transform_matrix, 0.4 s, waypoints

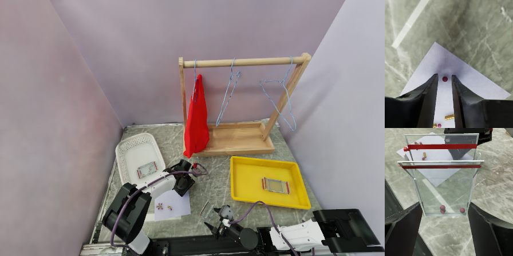R 107 10 108, 62 76 -19, 78 -63 2, 66. L 255 140 18, 19 -22 -96, -75 -66 0, 19. Camera -53 73 893, 66 -1 -75, -5 -100 -3
right matrix: 0.109 0.779 0.617 0.107 0.161 -0.627 0.762 0.010 0.981 0.016 -0.194 0.108; gripper: 0.066
left matrix: 0.635 -0.749 0.189 0.255 -0.717 -0.662 -0.218 0.140 0.289 0.003 -0.957 0.018; gripper: 0.019

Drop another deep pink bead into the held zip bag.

right matrix: 0.109 0.779 0.618 0.107 0.162 -0.627 0.762 0.010 0.981 0.017 -0.195 0.108; gripper: 0.054
left matrix: 0.631 -0.752 0.192 0.252 -0.717 -0.659 -0.228 0.139 0.298 0.006 -0.955 0.023; gripper: 0.000
